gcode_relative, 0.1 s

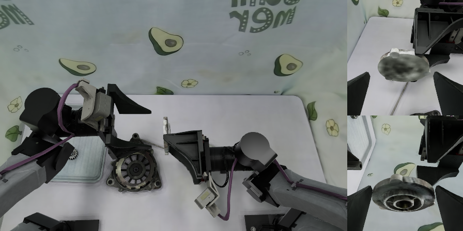R 198 0 188, 1 100 -4, 2 4 100, 84. L 231 53 230, 2 -100 -2, -100 -2 7, 85. Camera 52 -5 728, 38 -1 -92, -3 -100 0

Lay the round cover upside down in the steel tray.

T1 G91 G1 X0.0 Y0.0 Z0.6 A0.0 B0.0 C0.0 S71.8
T2 G91 G1 X0.4 Y-0.1 Z0.4 A0.0 B0.0 C0.0 S85.5
